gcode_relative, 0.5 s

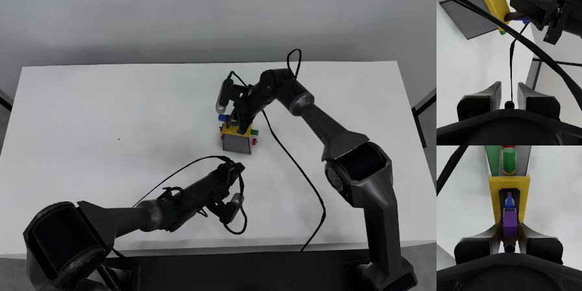R 429 4 155, 6 40 -91, -97 22 3, 21. L 261 3 192, 57 -67 -48, 32 -36 88, 21. Camera 20 38 954, 38 2 -93, -1 -100 -2

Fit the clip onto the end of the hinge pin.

T1 G91 G1 X0.5 Y-1.1 Z3.6 A-1.2 B0.1 C-9.8 S0.0
T2 G91 G1 X-27.4 Y31.2 Z-38.1 A6.4 B5.9 C0.3 S20.8
